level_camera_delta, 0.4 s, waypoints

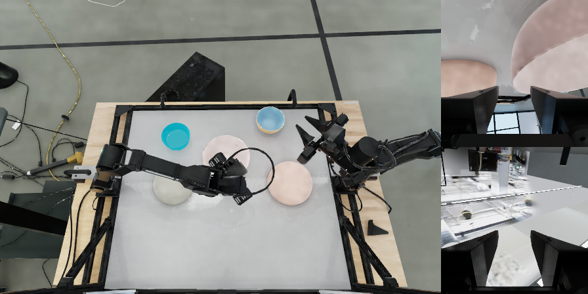R 239 695 401, -68 -2 74, -73 10 -67, 37. L 52 908 315, 52 70 49, -58 -14 81, 39. Camera 1016, -2 91 42, 100 2 0

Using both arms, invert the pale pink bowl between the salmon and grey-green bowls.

R500500500500500500501 L506528510500500500499
